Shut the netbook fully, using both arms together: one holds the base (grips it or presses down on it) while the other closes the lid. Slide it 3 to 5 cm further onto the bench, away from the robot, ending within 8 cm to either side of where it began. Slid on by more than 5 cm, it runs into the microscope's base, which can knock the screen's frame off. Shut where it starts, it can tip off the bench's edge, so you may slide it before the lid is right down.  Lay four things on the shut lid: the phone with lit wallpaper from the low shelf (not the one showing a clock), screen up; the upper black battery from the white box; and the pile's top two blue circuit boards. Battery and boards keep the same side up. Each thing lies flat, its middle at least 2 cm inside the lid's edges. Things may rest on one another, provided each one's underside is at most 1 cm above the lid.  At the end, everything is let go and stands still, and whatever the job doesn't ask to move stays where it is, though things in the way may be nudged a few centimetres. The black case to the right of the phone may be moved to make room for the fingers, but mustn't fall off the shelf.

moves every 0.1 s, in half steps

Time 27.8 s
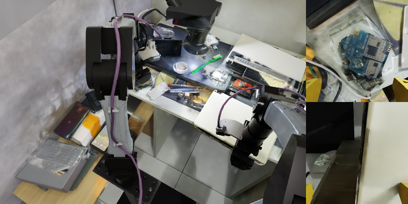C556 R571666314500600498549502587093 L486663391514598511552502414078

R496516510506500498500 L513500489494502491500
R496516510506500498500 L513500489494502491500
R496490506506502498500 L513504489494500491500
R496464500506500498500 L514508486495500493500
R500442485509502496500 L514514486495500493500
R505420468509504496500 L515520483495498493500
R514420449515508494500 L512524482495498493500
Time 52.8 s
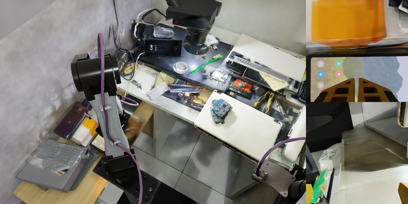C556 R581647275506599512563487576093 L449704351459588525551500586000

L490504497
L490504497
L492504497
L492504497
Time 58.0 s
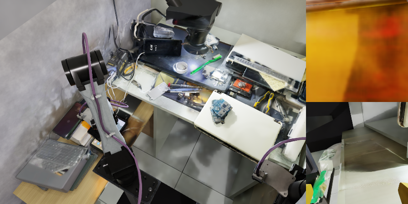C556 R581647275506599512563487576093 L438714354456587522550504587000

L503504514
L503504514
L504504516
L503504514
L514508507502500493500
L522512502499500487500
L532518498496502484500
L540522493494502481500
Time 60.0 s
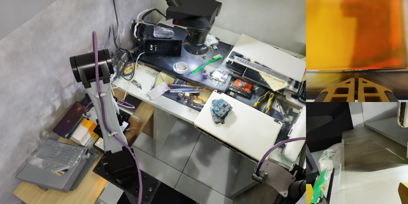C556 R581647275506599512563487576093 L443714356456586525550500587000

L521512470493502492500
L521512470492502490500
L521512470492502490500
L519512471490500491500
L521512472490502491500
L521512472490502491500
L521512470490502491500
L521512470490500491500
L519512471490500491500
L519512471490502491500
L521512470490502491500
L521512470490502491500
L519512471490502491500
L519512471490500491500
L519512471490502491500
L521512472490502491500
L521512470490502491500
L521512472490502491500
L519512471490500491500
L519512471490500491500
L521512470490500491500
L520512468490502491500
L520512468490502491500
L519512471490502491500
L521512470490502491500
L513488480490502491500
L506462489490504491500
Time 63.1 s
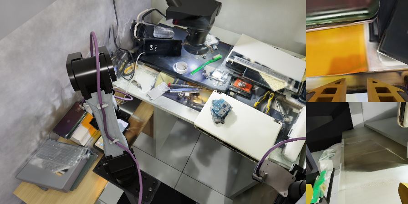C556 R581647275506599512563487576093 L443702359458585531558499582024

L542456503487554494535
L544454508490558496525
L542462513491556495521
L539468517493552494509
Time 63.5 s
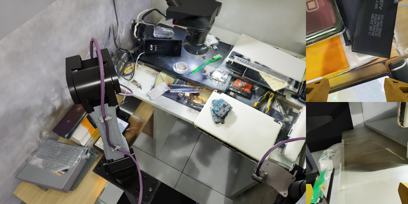C556 R581647275506599512563487576093 L446695362465586538575502566060

L533484508493538494500
L524488507496526495500
L518488508500516494500
L513486512502510495500
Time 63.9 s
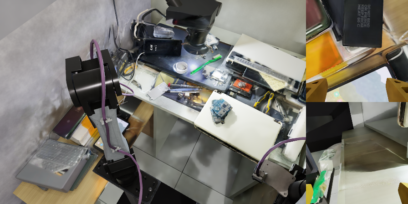C556 R581647275506599512563487576093 L448695362469588537582504557062

L511484513504508494500
L510484513505506496500
L510482515505506496500
L510482515507506495500
L508482516507504495500
L508482514507504495500
L508482516507506495500
L508482516507506495500
L508482516507506495500
L508482516507504495500
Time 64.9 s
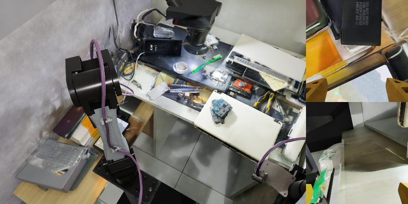C556 R581647275506599512563487576093 L448695362470588537583504556062

L508482516507504495500
L508484514505504496500
L506488510
L506488510
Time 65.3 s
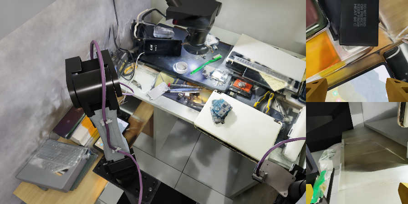C556 R581647275506599512563487576093 L449694362471588538583503556062

L504488511
L504486511
L504486511
L504486511
L504488511
L504488511
L504490511
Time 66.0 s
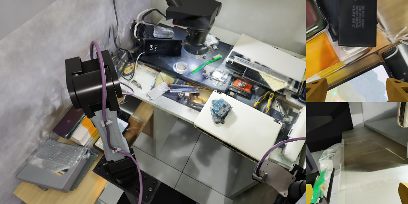C556 R581647275506599512563487576093 L449694362471588539583503556062

L504492509
L503492507
L493496520
L484502530504506499500
L476506537502506499500
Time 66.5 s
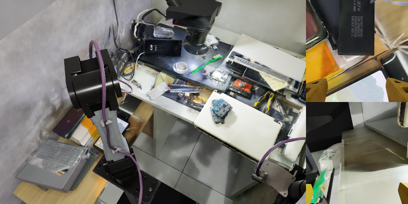C556 R581647275506599512563487576093 L447693365471587540583502555062

L478516532499506498500
L491516521499506498500
L493514520501506497500
L493514520
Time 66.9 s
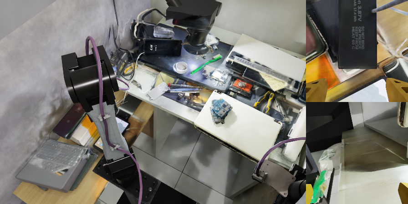C556 R581647275506599512563487576093 L445695368472588540584503554062

L494512522
L494512522
L494510522
L492512523
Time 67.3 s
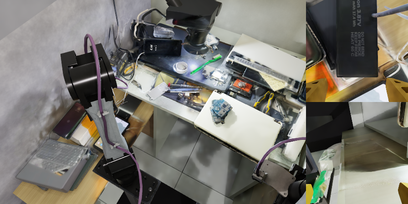C556 R581647275506599512563487576093 L444696370473588539585503553062

L492512523
L492516523
L494514517
L497510514
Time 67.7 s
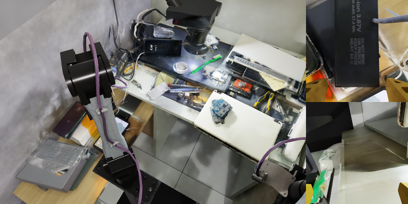C556 R581647275506599512563487576093 L443698372473588539585503553062

L498506512
L498504512
L499504509
L500506511
L499506509
L499506509
L499506509
L499506509
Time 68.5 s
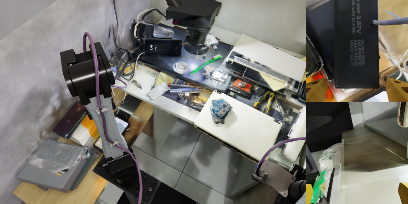C556 R581647275506599512563487576093 L443698372473588540585502553062

L499506509
L499504509
L498500507
L500500504
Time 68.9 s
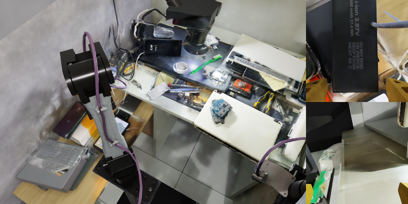C556 R581647275506599512563487576093 L442698373473587541585501553062

hold
hold
hold
L500502500497500499495
L500502500498500501495
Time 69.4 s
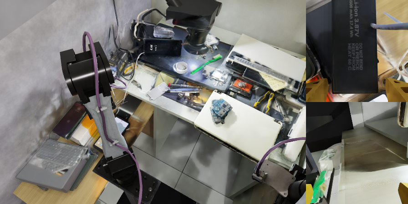C556 R581647275506599512563487576093 L442698373473587541585501553059

L500500500500500500492
L502502495497500499492
L502502495497500499492
L503502497497500499492
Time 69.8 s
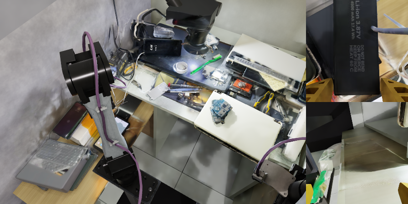C556 R581647275506599512563487576093 L442698374473587541585501553050

L503502497497500499492
L505502496497500499495
L505502496497500499495
L508486488497500499506
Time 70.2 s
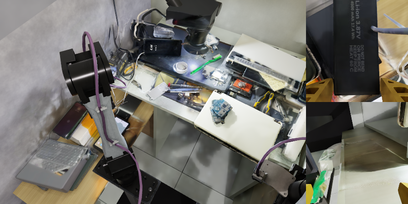C556 R581647275506599512563487576093 L442698374473587541585501553049

L513470480
L530462456
L545458435
L541474434
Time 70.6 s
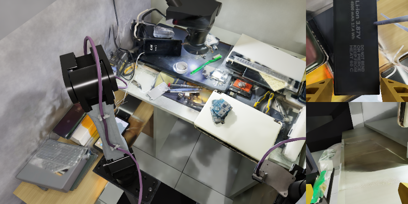C556 R581647275506599512563487576093 L443693371473586543585501552049

L556466428495500498500
L564450423495500498500
L577416422495502498500
L573398428493502498500
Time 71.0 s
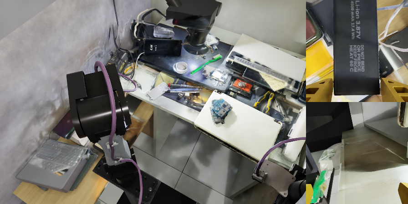C556 R581647275506599512563487576093 L453684364476585547588499548049

L574400426488504498500
L578414415480504499500
L590426417478510500500
L598432420481516501500
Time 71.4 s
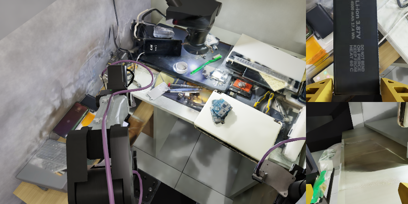C556 R581647275506599512563487576093 L470664358483584552593497535049

L588456422484514502500
L573472430486512503500
L560482440490508506500
L532484457494500507500
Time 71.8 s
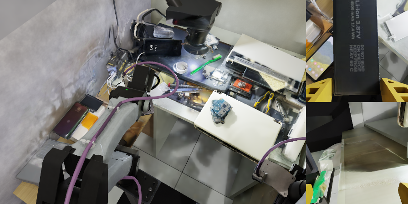C556 R581647275506599512563487576093 L487660350492587549598498519049

L534480467500502506500
L541478473505506507500
L561478474507514506500
L540480482506506504500
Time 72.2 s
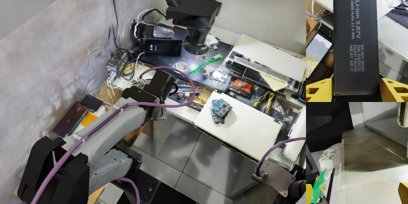C556 R581647275506599512563487576093 L498658346498587549600498506049

L537482485506504504500
L543484483507508506500
L563482479507516506500
L544482487509508505500
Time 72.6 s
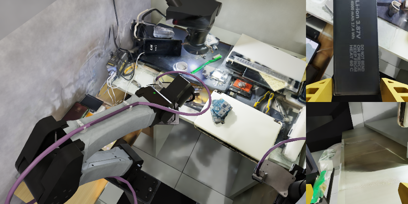C556 R581647275506599512563487576093 L509658342504587549600499494049

L541480490510506503500
L548480492512510502500
L568478488512518502500
L552478496511512500500
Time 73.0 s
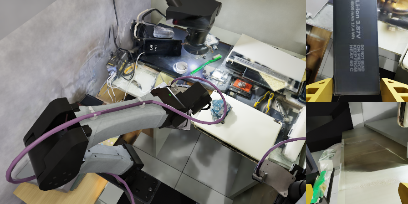C556 R581647275506599512563487576093 L519658339508588548598501481049

L556474499512510497500
L562474499514512497500
L581474492514520497500
L561476497514514497500
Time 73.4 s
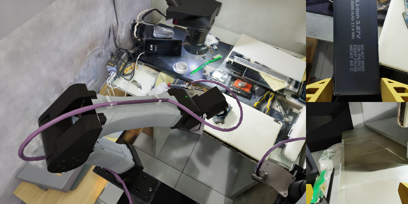C556 R581647275506599512563487576093 L530657336514587547595501470049

L562474499513514495500
L568474499514516497500
L583474493514524497500
L566476498514518497500
